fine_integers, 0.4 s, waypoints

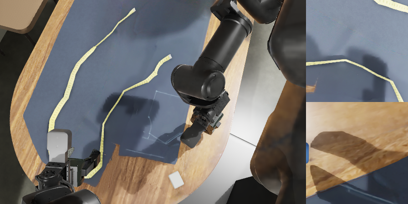R 136 -83 20, -2 -4 -100, 99 -17 -1, 27. L 427 193 135, 22 -49 -84, -91 -41 0, 60. Camera 169 224 951, 17 -31 -94, -88 -47 0
13572,-8328,1990,23928,20134,-605,2685,42686,19343,13542,23060,-15001,6809,5954

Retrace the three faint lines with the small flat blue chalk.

14454,-7855,1590,23829,20126,-384,0,42753,19251,13573,23061,-14932,6745,6032
